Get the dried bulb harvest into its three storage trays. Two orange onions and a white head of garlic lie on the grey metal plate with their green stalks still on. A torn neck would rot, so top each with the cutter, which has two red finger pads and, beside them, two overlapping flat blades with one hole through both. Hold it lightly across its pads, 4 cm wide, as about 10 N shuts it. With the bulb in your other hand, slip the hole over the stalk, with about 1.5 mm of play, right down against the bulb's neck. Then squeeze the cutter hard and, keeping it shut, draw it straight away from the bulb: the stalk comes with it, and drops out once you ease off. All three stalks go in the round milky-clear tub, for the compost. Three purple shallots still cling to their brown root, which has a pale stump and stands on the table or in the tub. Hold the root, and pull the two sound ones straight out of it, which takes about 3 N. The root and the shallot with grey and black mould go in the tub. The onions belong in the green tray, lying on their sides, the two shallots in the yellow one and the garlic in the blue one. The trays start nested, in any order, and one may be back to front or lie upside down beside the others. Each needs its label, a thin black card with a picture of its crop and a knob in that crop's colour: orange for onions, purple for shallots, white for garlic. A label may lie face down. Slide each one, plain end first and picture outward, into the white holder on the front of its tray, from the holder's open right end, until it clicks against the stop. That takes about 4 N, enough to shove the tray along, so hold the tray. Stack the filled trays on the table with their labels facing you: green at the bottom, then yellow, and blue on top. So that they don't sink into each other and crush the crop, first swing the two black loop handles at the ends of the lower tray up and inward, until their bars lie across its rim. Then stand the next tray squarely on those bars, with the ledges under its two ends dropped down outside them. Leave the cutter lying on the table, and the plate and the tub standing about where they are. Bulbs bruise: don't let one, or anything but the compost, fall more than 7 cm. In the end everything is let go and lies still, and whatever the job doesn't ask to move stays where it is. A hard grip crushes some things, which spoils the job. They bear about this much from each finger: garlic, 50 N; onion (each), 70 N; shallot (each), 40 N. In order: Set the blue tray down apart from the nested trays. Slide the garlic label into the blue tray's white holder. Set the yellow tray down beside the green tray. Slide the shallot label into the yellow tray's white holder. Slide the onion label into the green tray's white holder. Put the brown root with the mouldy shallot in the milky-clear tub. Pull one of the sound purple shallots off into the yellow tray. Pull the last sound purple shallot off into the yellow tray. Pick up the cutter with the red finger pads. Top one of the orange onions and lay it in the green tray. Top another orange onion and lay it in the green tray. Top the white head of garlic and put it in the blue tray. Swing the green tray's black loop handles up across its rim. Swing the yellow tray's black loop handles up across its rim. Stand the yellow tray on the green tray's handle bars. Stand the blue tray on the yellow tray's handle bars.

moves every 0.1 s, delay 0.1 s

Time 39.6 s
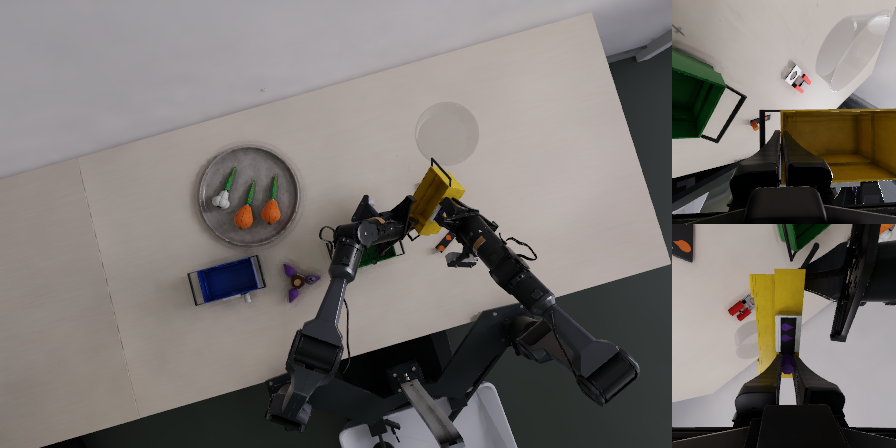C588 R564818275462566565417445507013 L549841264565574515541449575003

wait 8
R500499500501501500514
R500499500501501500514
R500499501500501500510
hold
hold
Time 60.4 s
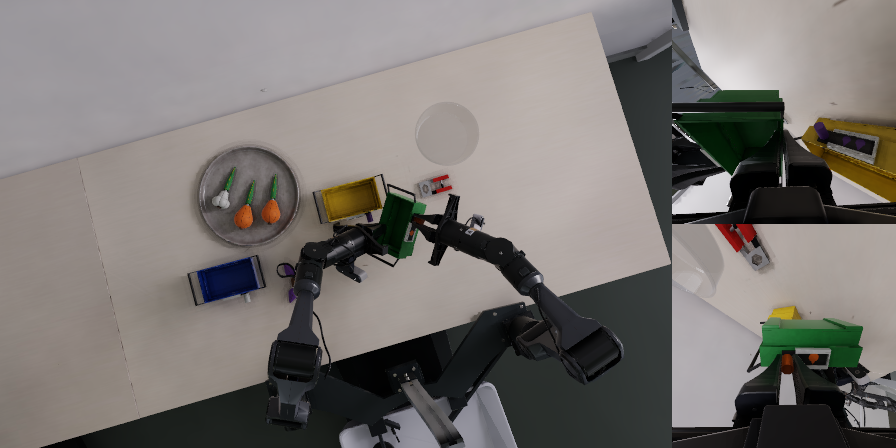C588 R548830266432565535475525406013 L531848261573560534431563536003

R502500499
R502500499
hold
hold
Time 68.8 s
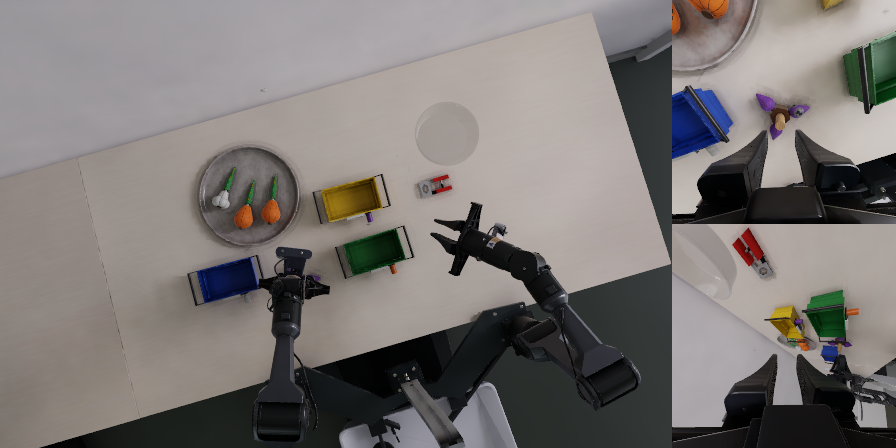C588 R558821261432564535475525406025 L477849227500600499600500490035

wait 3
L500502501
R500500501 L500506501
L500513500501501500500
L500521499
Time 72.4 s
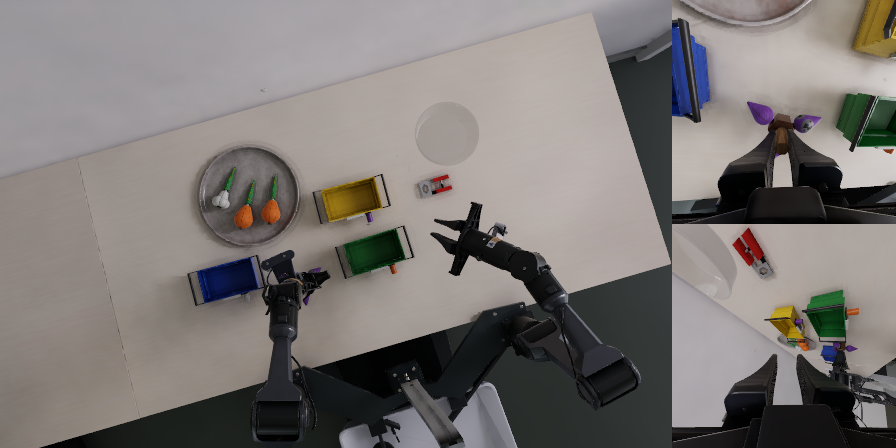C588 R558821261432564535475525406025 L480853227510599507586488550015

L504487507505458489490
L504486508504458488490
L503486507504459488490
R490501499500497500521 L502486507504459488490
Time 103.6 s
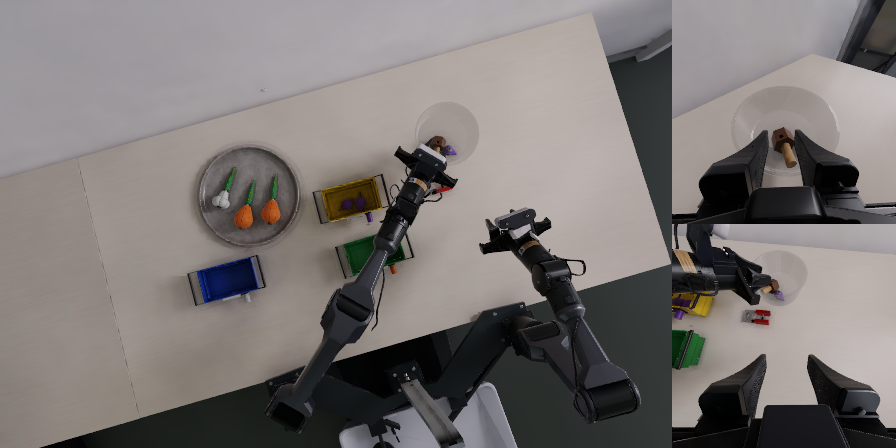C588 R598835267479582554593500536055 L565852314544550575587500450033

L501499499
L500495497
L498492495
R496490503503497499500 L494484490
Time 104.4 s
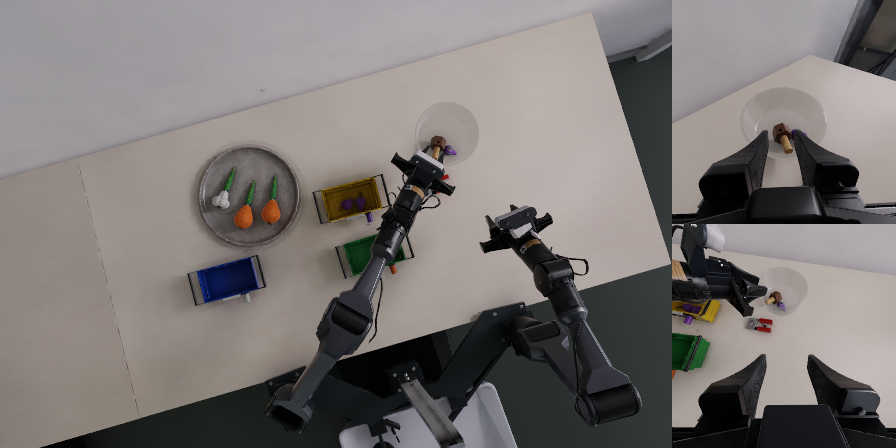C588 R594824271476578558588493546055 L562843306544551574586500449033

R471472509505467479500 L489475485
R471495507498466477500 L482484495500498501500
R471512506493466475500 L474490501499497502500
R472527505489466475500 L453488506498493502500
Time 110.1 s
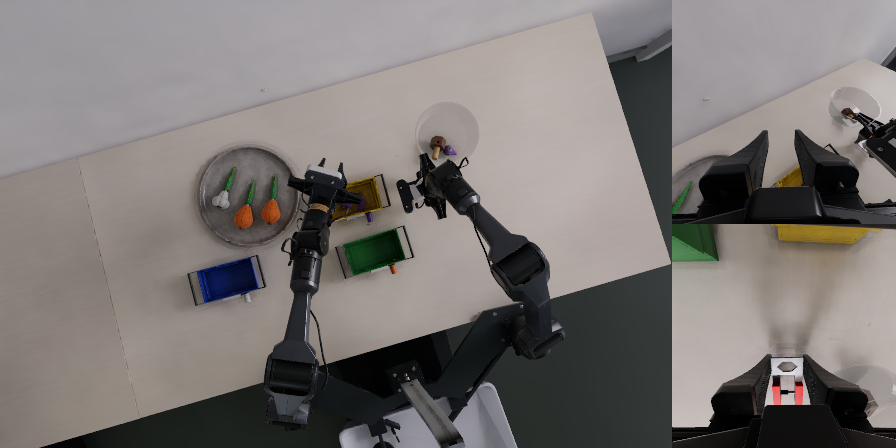C588 R560866286501600499472501596040 L499819297518559579597504475033

R497490501
R497493500
R498497499
R498499499
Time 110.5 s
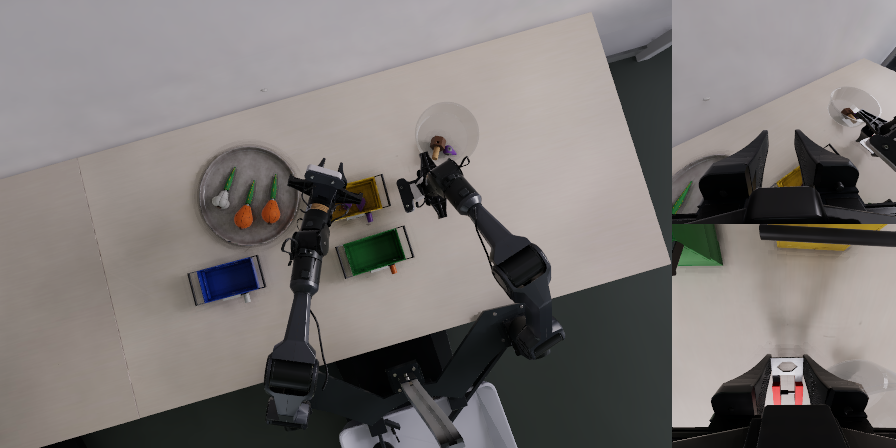C588 R560863287500600499472501596040 L499819297518559579597504475033

hold
hold
R499502490501504500500 L493509498496500500527
R499504479502507499500 L486518496492500501527
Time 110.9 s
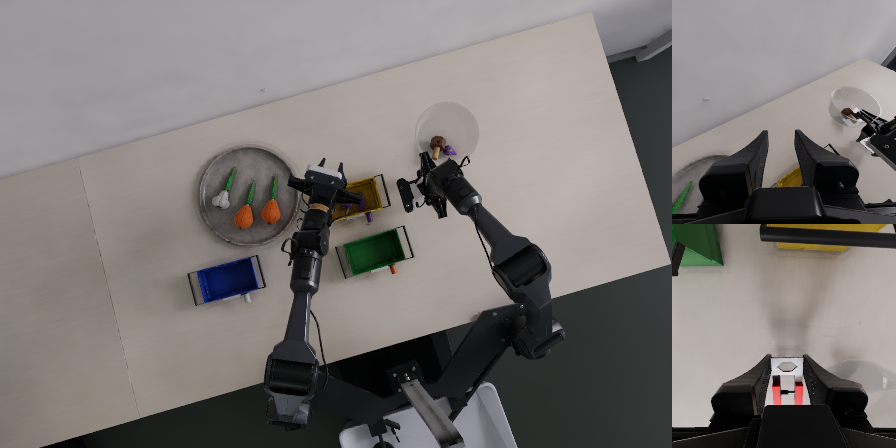C588 R560863286500600499472501596040 L499819297518559578597503475046

R501512469502511498500 L471535489483499503514
R502519466502513497500 L459550483476497504500
R503522477502510498500 L450557475470496506500
R502522488502506499500 L445557469468495506500
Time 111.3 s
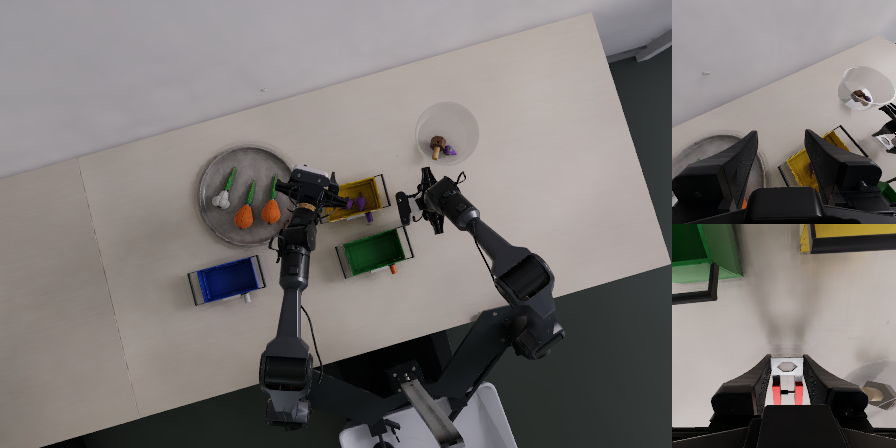C588 R560866275504600500483501599040 L487832291514576563597501477060

R501517497501503500500 L443551462468493505500
R502512500 L442547458468492505500
R502510499 L446542457470491505500
R503510498 L450538457472491505500
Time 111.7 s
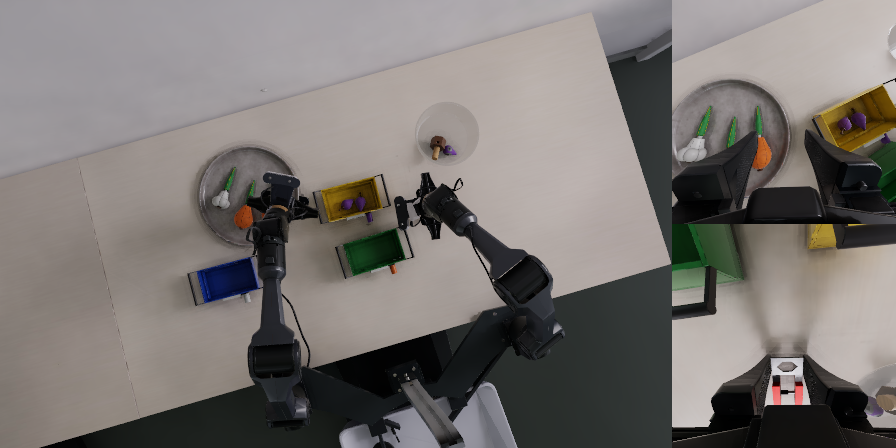C588 R560868275503600502484499599040 L468847278506594533599499485060

R503510498499501499514 L466530469480494503500
R503509498500501499510 L479524481487496502500
R504509498 L491515492494498501500
R503508498 L496508498
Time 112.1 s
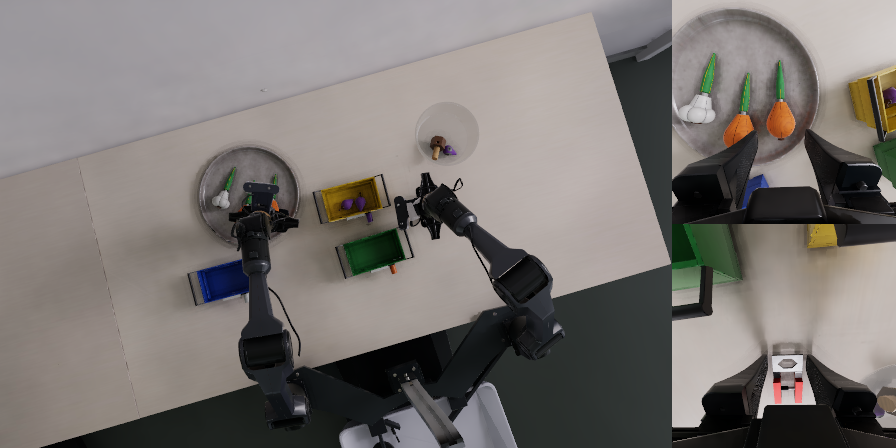C588 R560869275503600502485498599050 L459854269502599516600500491060

R502500498 L499504500
R501492499 L499504500
R500479499 L499504500
R499465499 L499504500
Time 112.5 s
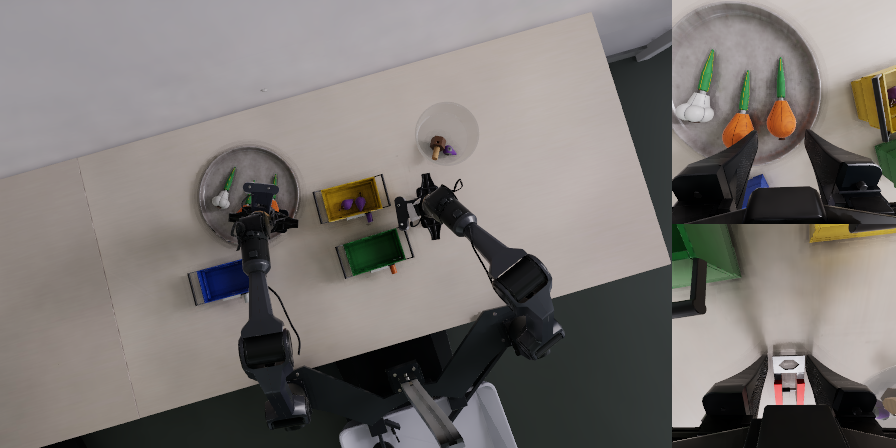C588 R560869275504600502485499599050 L459855269502599516600500491060

R499459500 L499503500
R498460501 L499502501
R506474502498500504508
R513486502495499508508
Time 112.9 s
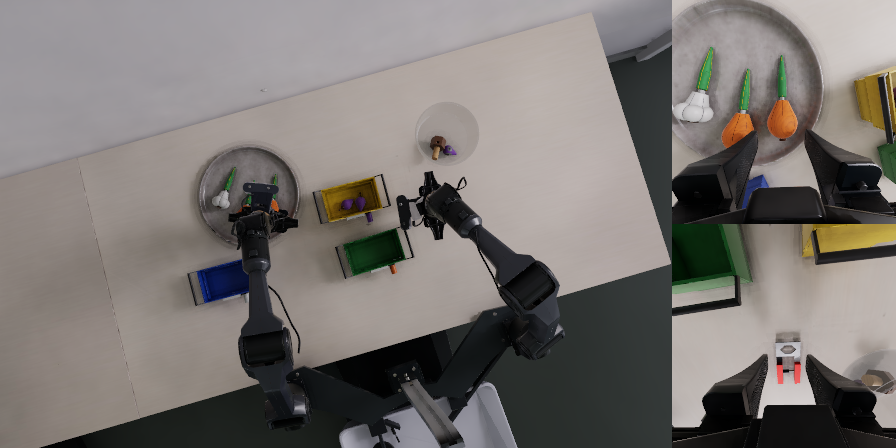C588 R561859275504600502486499599054 L459855269501599515600500491060

R525491503494498516500
R536493504493498522500
R536493507497499525500
R532493510502500526500
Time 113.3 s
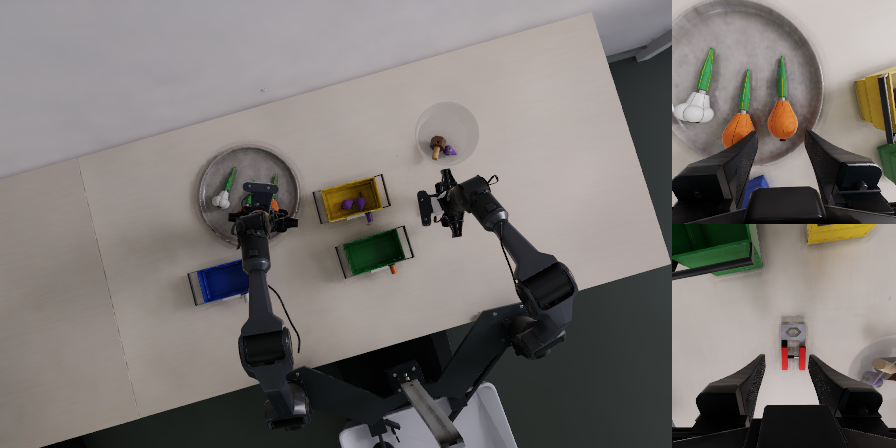C588 R572858275484598492485506599058 L459855269501599515600500491060

R519496508504500519500
R509499506504499513500
R502498505503499507500
R499497503502499504500
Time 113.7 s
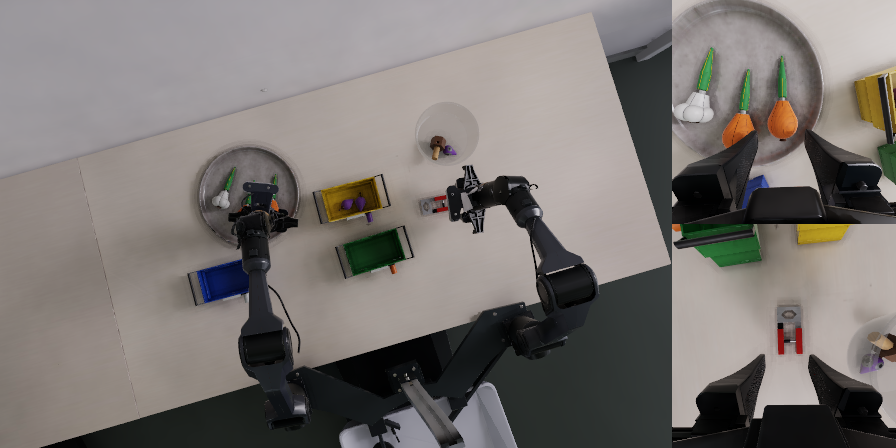C588 R577859277468595495485501599058 L459855269501599515600500491060

R499496502
R500497501
R500497501
R500497501
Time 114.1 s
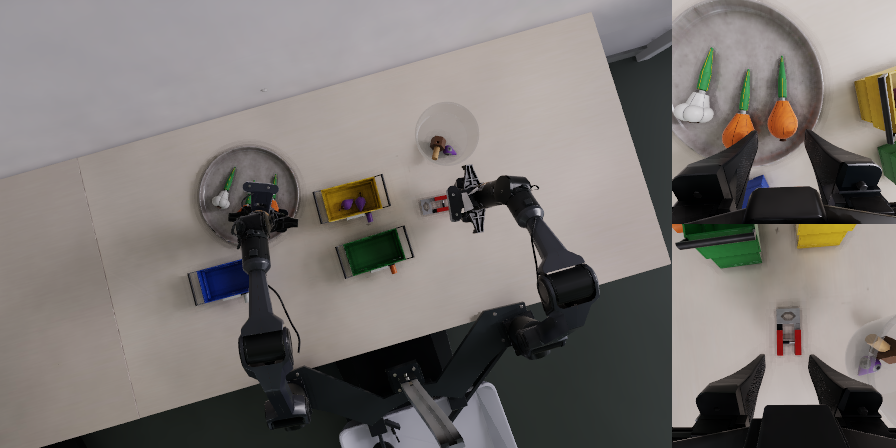C588 R577859277467594495485500599058 L459855269501599515600500491060

R500497501
R500497500
R500498500
hold
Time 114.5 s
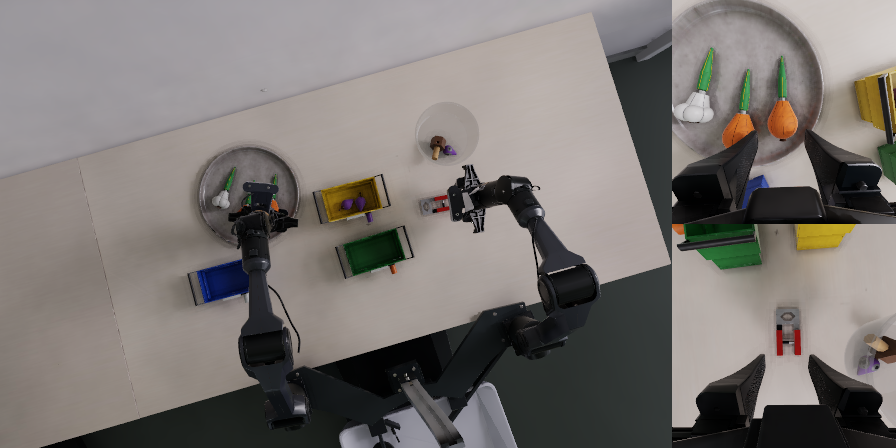C588 R577858278466594495485500599058 L459855269501599515600500491060

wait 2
R496501501501499500500 L502503502
R493502501501497500500 L504506504499501500500
R489508501501496500500 L504514506
R486514501500496500500 L504520506
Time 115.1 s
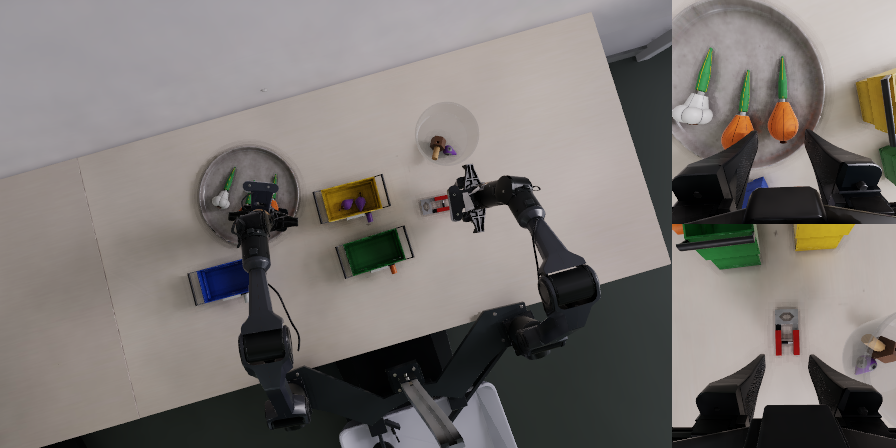C588 R576858278466594496484498599058 L458857270501599514600500491060

R485521500500497500500 L504522505
R486525500 L503521506
R488523500 L503515505
R490522498 L503510504
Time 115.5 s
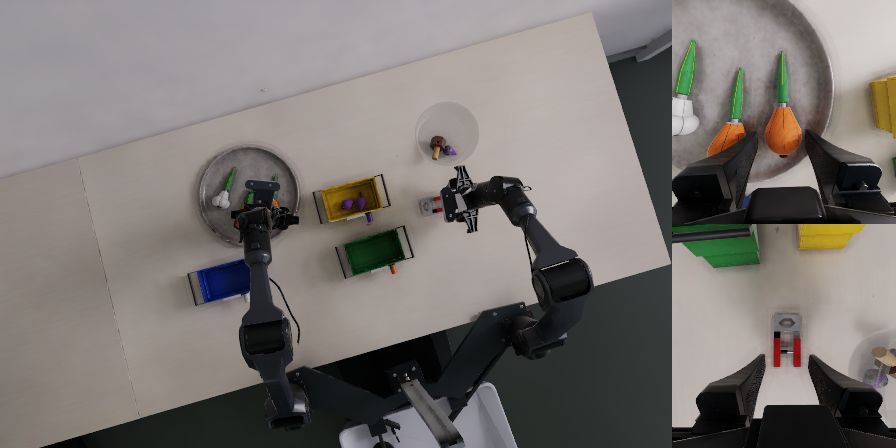C588 R572864279466594497482497598058 L459864271501599513600500491060

R493517497 L503506502
R494513496 L503503501
R496508496 L503502500
R496506496 L503502500
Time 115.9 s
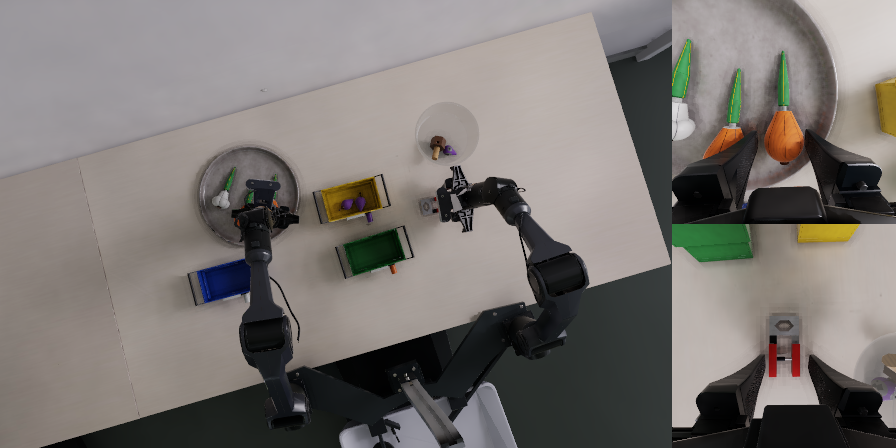C588 R571868279466594497482497598058 L459865271501599514600500491060

R497506496 L503502500500501500479
R497506496 L503502500500501500479
R497505496 L502501500500501500490
R497505496 L501501500500500500493
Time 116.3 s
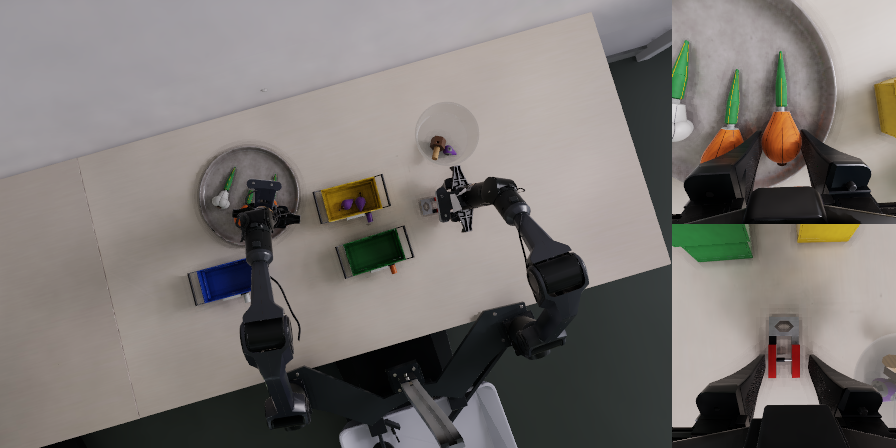C588 R571868278466594497482497598058 L459865271501599514600500491048

R498504497 L501501500500501500493
R499503498 L501501500500501500493
R500501499499499499478
R500500499499499499478
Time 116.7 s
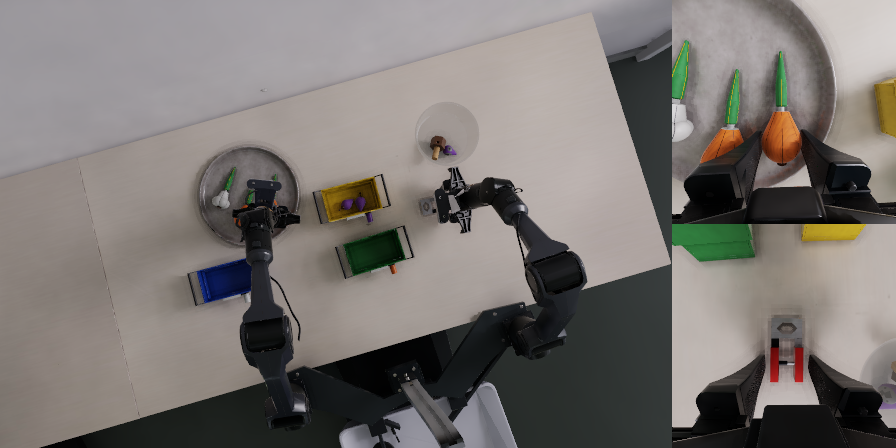C588 R570869278466594495481498598046 L459865271501599514600500491048

R500500500500500500489
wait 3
L500495499
L500489499
R500493500 L499478503502500502490
R500487500 L499467507504501503490
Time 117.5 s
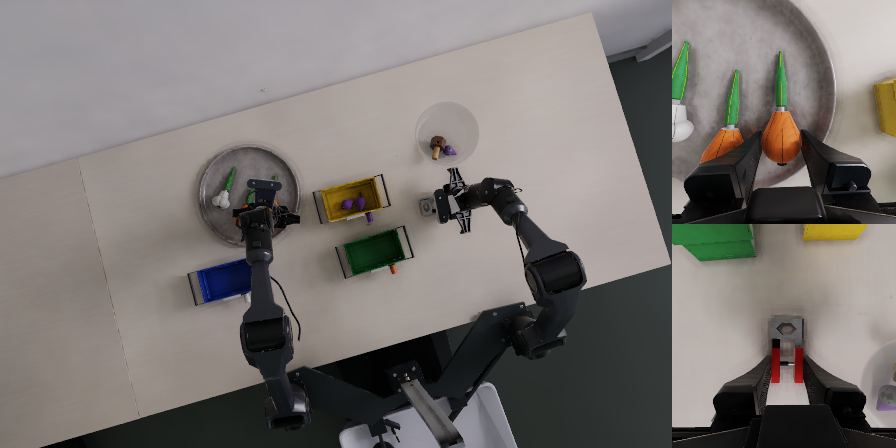C588 R570869277466594495481498598038 L460865272501599514599500490048

R498474503499503501500 L498460524513505508490
R495462506500506503500 L496457540522507513490
R488453513499516508500 L500456552529511515490
R482450518497524512500 L505456558533514516490
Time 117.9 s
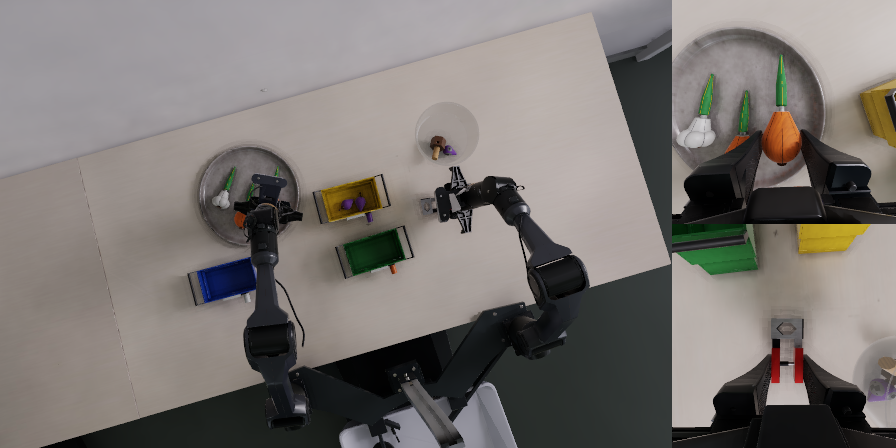C588 R569861278464593495487500599038 L460856280492595530597514482048

R477450520493530516500 L515456554533517515490
R475450522491534519500 L523456551533519515490
R476451521489534520500 L534456544532521513490
R477451520487533521500 L543456540532523511490
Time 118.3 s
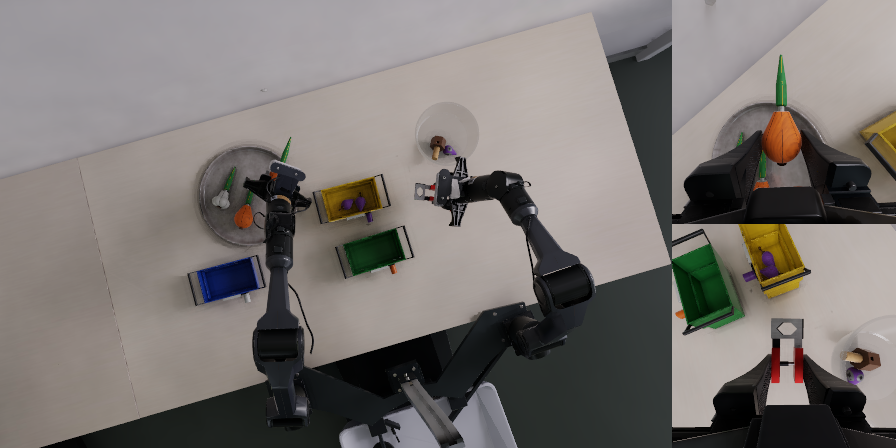C588 R561848284449586502520510597038 L468848296489578562587537469048

R478452518484532521500 L554459531530525507490
R480453517483531521500 L562462524529527505490
R482456516481530521500 L569467513526529503490
R483457516480528522500 L574471506525531502490
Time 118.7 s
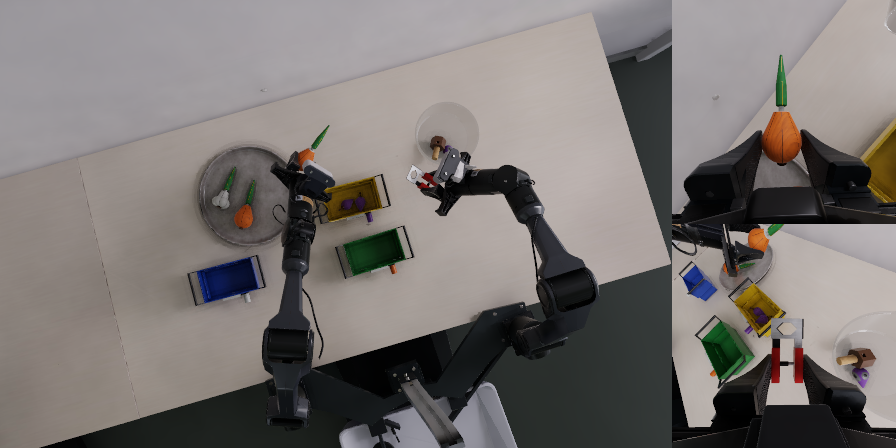C588 R554836288434575506548536580038 L488841304507556582573554457048

R485459515478527522500 L574479495521530499490
R486461514477525522500 L573486488518529497490
R488465513475524522500 L556493487512522497490
R490468513474523522500 L540496488508517498490
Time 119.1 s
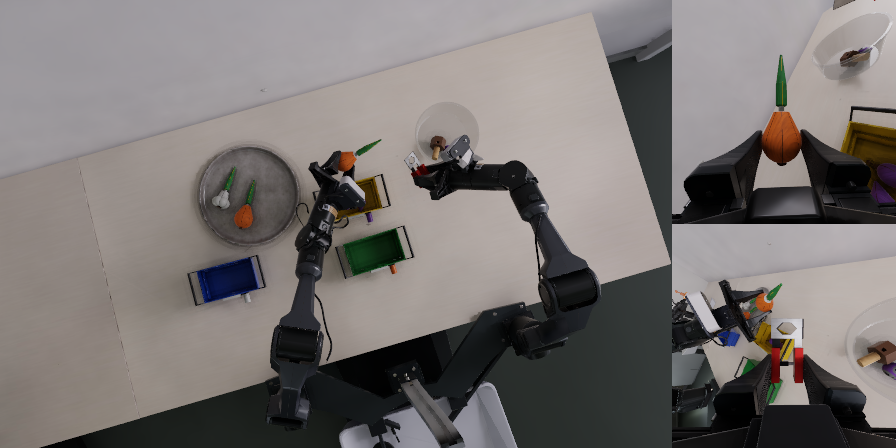C588 R549827292421561510557565550038 L512839301536540584557562446048

R489476510476519519500 L520494495505509498490
R487484508479515516500 L507491500503503498490
R488492505487510511500 L500491503502500498490
R488496502493505507500 L498491503
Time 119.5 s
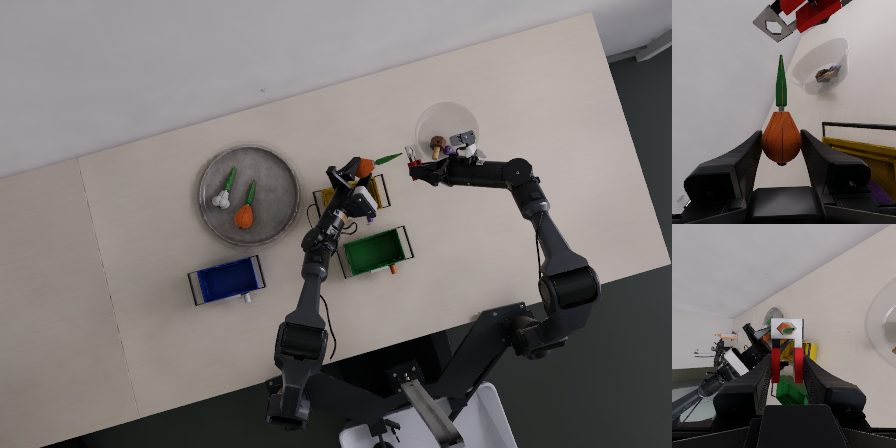C588 R545822295414549513551583521038 L518839299543538582552564443048

R492498500497502503500 L497491504
R495498500 L497490504
R498498501 L498491503
R500497502 L498492503
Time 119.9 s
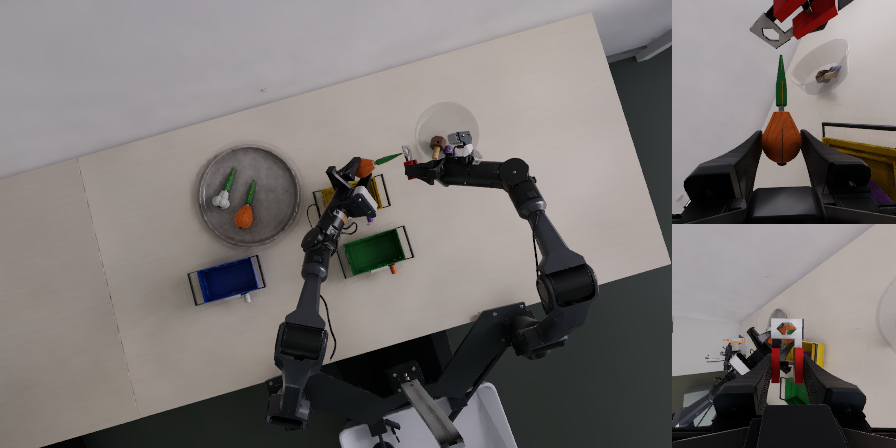C588 R543822294413548512549585518038 L518839299543538582552563443048

R500497502 L498492503
R500497502 L498493503
R500497502 L498494502
R500498502 L499496501
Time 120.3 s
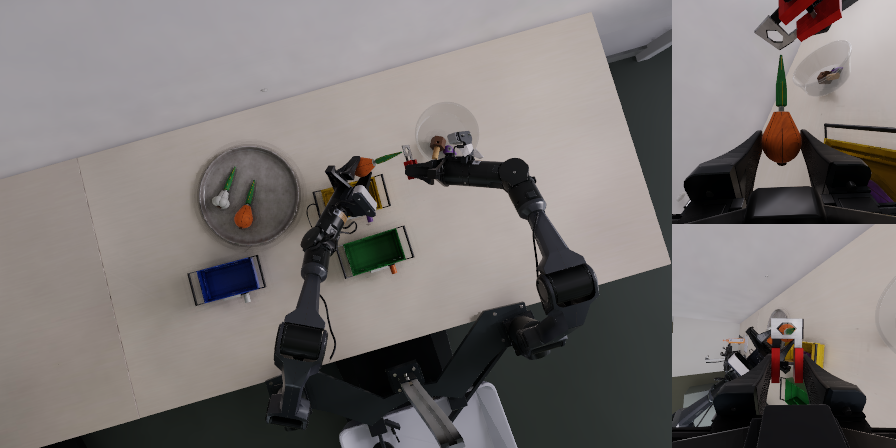C588 R543822294413548512550585518038 L518838299543537582553563444048

R500498501 L500497500
R500498501 L500498500
hold
hold
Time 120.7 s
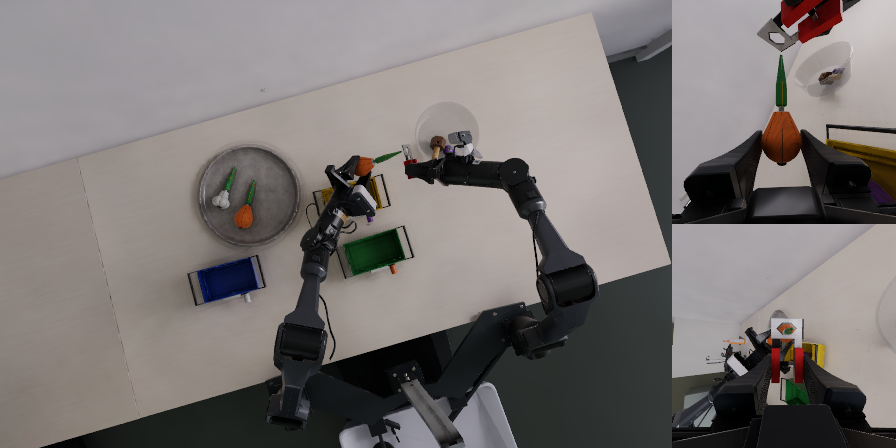C588 R543822295413548513549585518038 L518838299543536582553564444048

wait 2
R500502501500500501500
R501504502499499502500
R501505501
R498507499
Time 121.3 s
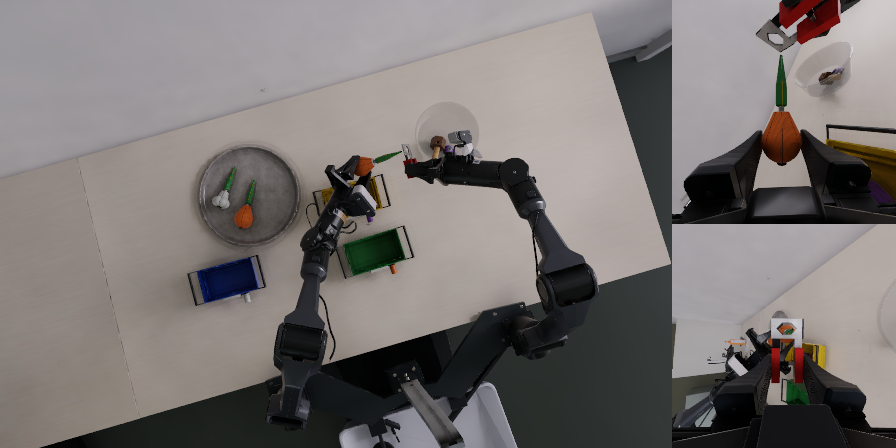C588 R543823295412547512548586517038 L518838299543536582553564444048

R496506498
R496506497500498501500
R497505497
R498505498
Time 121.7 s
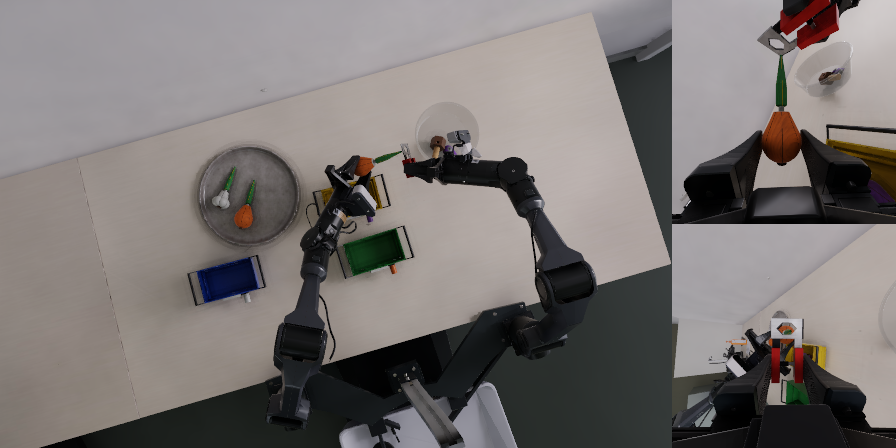C588 R543823295412546513547586518038 L518838299543536582553564444048

R498505497
R499504497
R499504497
R499503497
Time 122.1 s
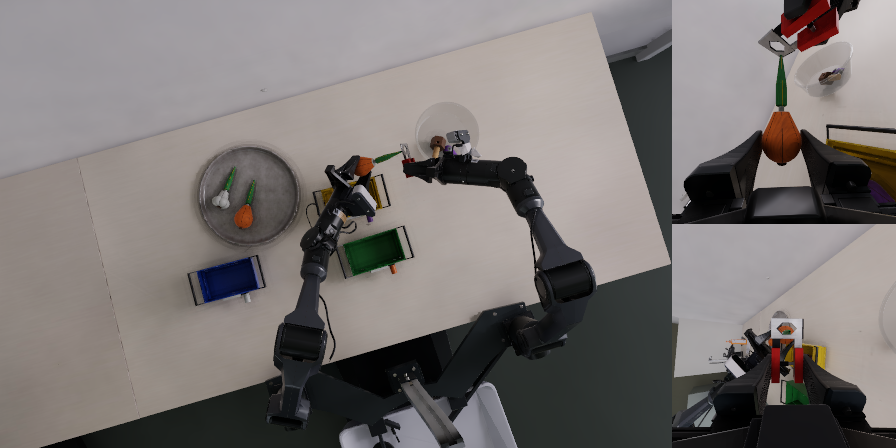C588 R542824295412546512547586518038 L518838299543536582553564444048

R499502497
R499501497
R499501498
hold
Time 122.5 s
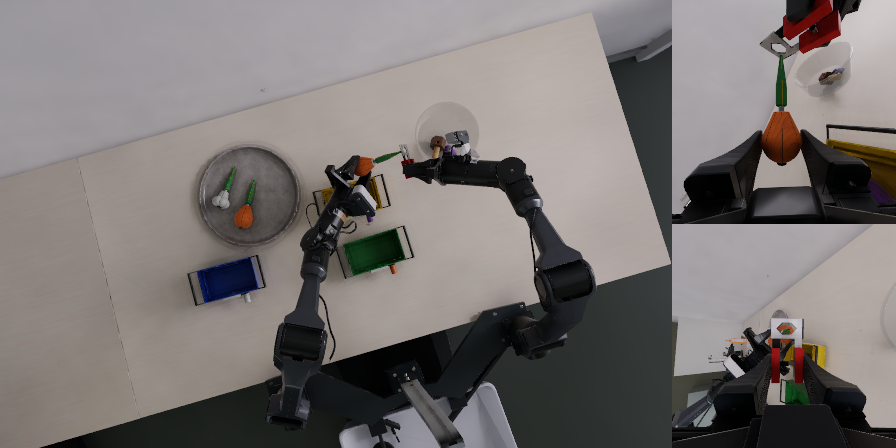C588 R542824295412546511547586518038 L518838299543536582553564444048

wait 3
R499501499
R497502498
R492505496
R488507496
R486509497
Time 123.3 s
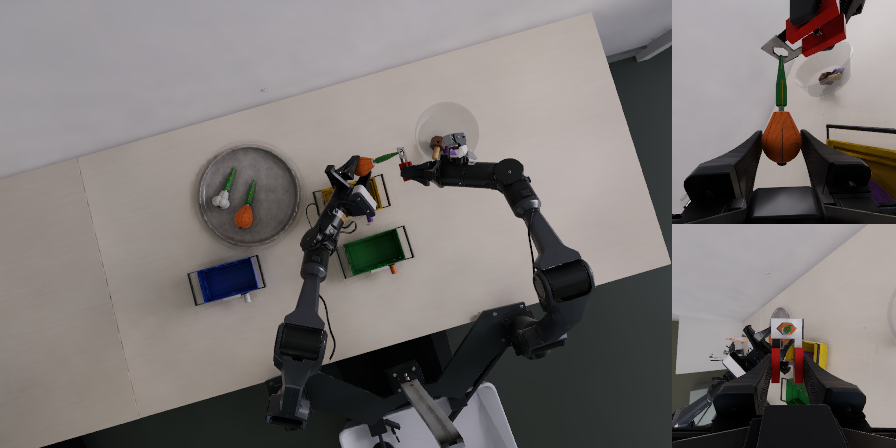C588 R540825293411545510546587518038 L518838299543536582553564444048

R485510499
R484510500
R484510500
R484510499
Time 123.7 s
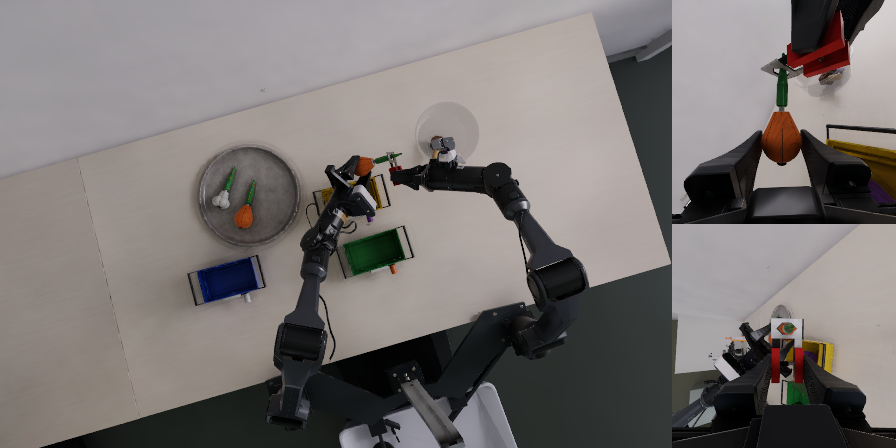C588 R534828291411545509546587518038 L518838299543536582553564444048

R484510499
R490507500
R490507499
R491506500
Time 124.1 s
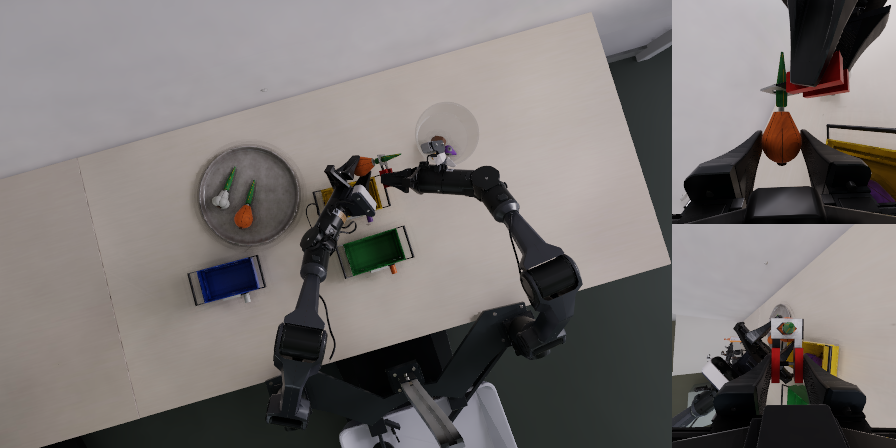C588 R530831290412545510547587518038 L518838299543536582553564444048

R491506499
R494504500
R495503500
R494504500
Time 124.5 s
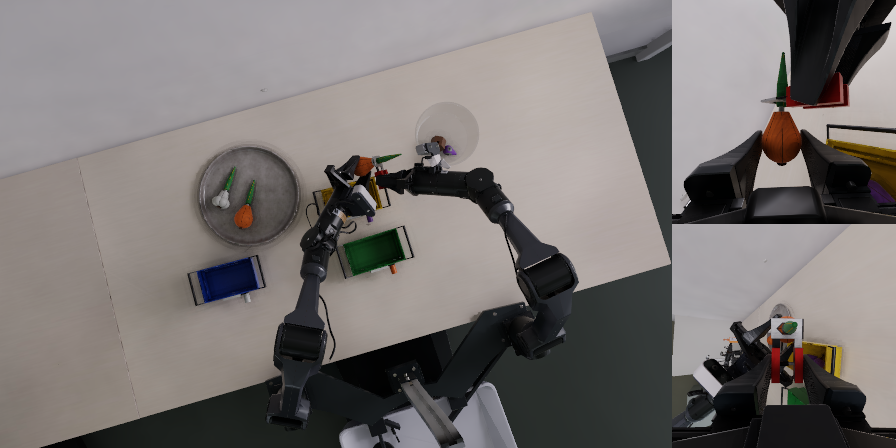C588 R527833290412546511547587518038 L518837299543536582553564444048

R492504499
R494503500
R496502500
R497502502
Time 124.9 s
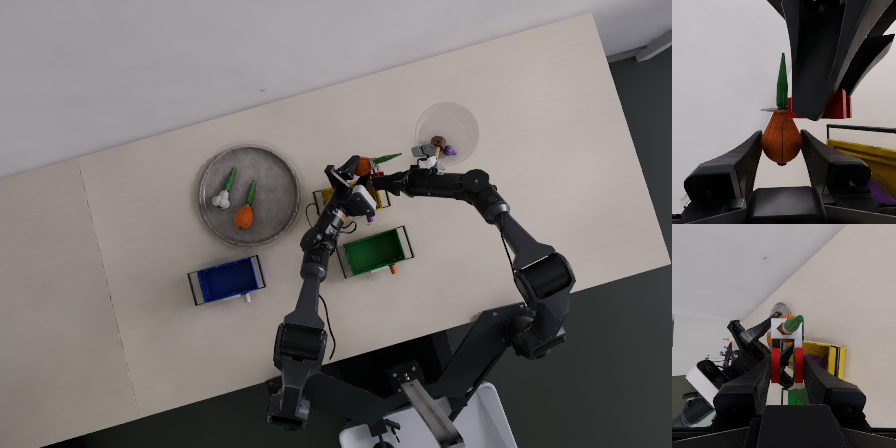C588 R525834289412546510547587518038 L517838299543536583553564444048

R497502502
R498502502
R499502501501501500462
R499502501501500500462
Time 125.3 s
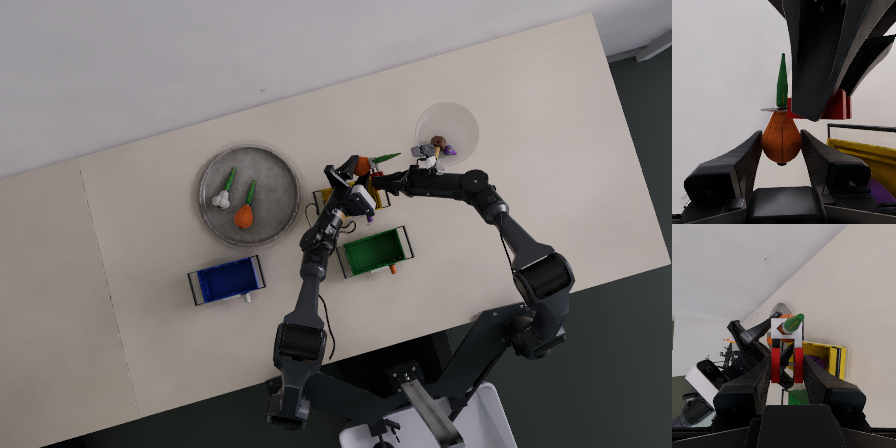C588 R525834290412546512547586517023 L517837299543536583553564444048

R498500499501499500478
R499500499500499500479
R499499499500499500479
R499499499500500500479
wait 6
R503498500
R508496502
R512494503
R514492503
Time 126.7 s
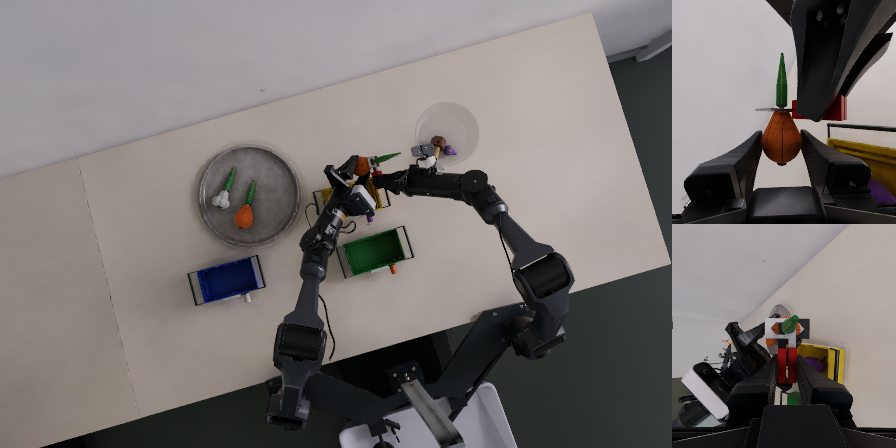C588 R525834289412546512547586518022 L517837299543536583553564444048

R514491503
R515491504
R514491505 L498501501
R514491506 L497502501
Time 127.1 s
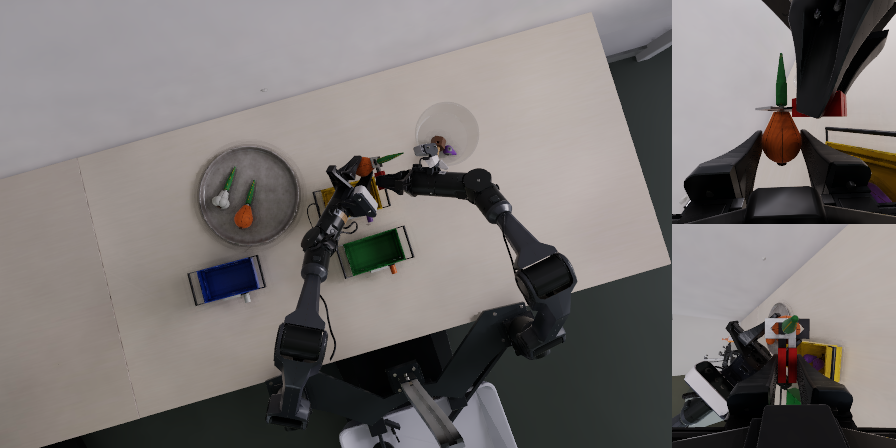C588 R527833289412546510547586518022 L519837299544536582553564444048

R515491506 L497502501
R515491506 L497502501
R513492505 L497502501
R510493505 L497501501
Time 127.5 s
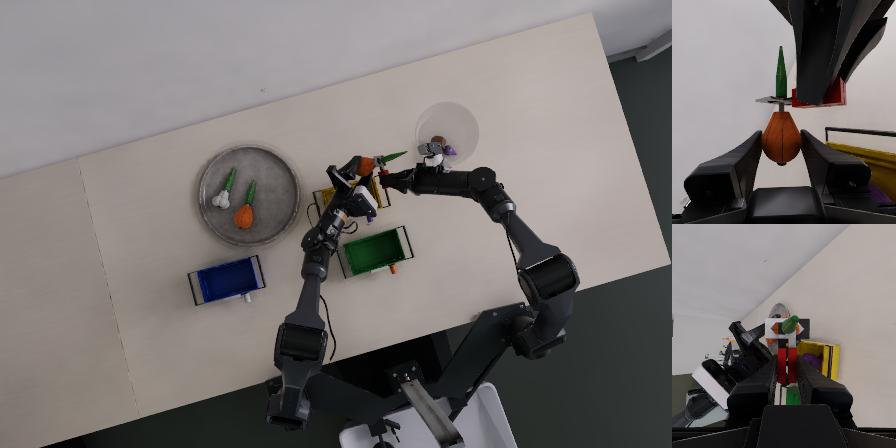C588 R529832290412546510547586518022 L518837299544536582553564444048

R509494505
R509495506
R509495506 L502500499
R509495506 L502500499
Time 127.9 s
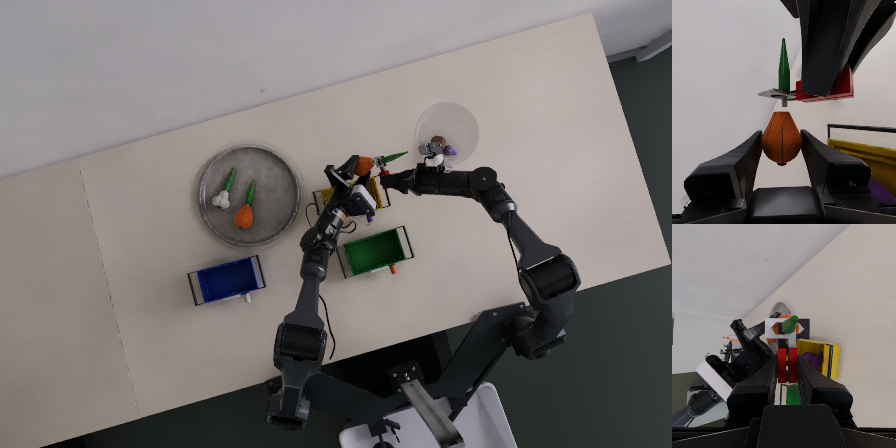C588 R529832289412546509547586518022 L517837300543536583553564444048

R507496505
R504498503
R502499501
hold
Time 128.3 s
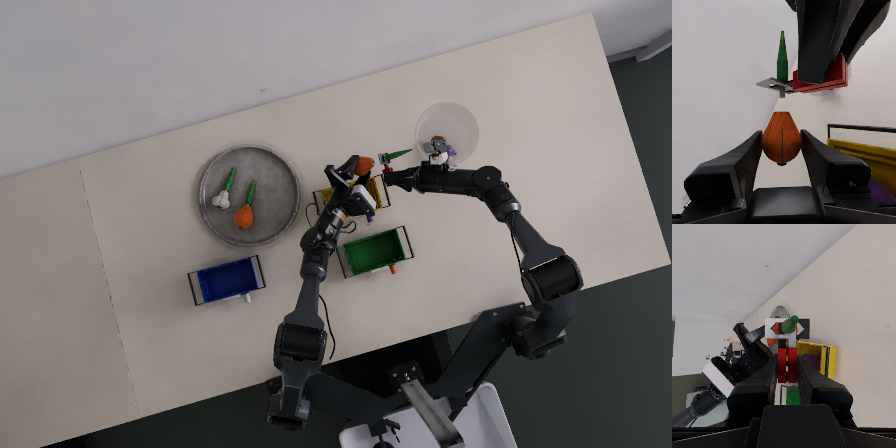C588 R531831291412546511547586518022 L517837300543536583553564444048

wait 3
R503500505496504500490 L497495501498496498490
R505501511492508501490 L494491503496492496490
R512502522484516502490 L488487502490483491490
R518503531479523503490 L486484500485477488490
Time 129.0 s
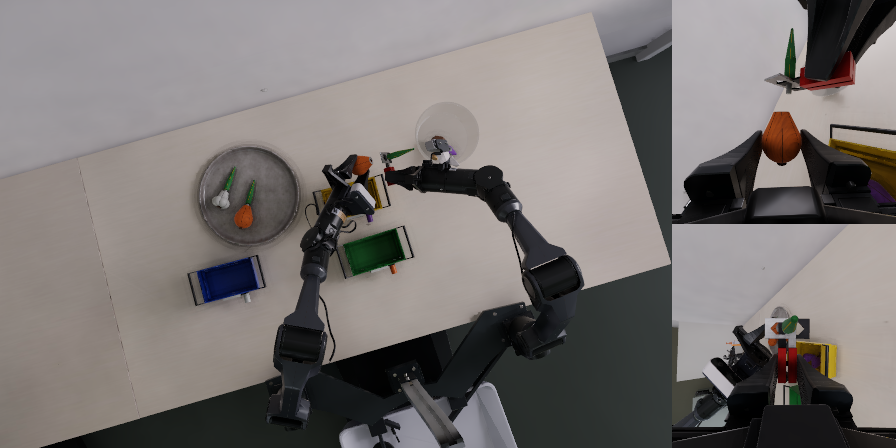C588 R533831292412546513547588507022 L515836300538539584560559446048

R523503539475528504490 L488487493480475485490
R525504542474530505490 L491492487477475483490
R526503542473531507490 L497502478474477481490
R527505540473532508490 L501509472473478481490
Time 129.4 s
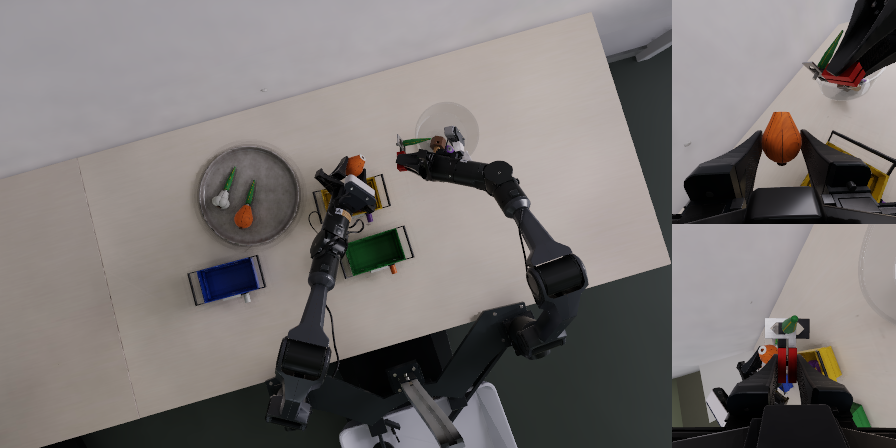C588 R541831303416547526539586468022 L512833297521553582583535456048

R528505539473532510490 L509515464471480481490
R529505539474532511490 L514518458469482481490
R530505538475532512490 L521520451468485482490
R531504538476532513490 L525520446467487483490
